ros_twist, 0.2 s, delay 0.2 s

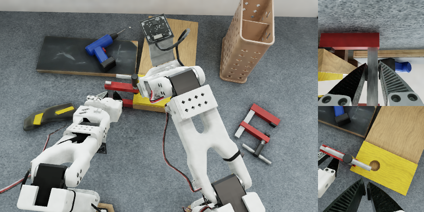R 242 -12 166, 50 20 -84, 42 -90 4, 0. L 258 105 49, 76 -6 -65, 8 100 -1, 11. Camera 3 5 560, 42 -3 -91, 3 -100 5

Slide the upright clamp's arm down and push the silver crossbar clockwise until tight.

right_twist: {linear: {x: 0.018, y: 0.028, z: -0.002}, angular: {x: 0.00, y: 0.01, z: 0.07}}
right_gripper: {position: 0.000}
left_twist: {linear: {x: 0.002, y: -0.009, z: 0.000}, angular: {x: 0.00, y: 0.00, z: -0.04}}
left_gripper: {position: 0.000}
